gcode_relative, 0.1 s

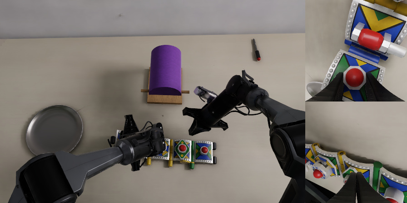R 282 -109 67, -27 51 -82, -13 -86 -50, 0. L 239 108 76, 25 39 -88, -93 -14 -33, 26. Camera 10 -1 872, 43 3 -90, 1 -100 -3

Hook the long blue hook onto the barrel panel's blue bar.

T2 G91 G1 X-0.1 Y-1.3 Z-3.2 A0.0 B0.0 C0.0 S0.0
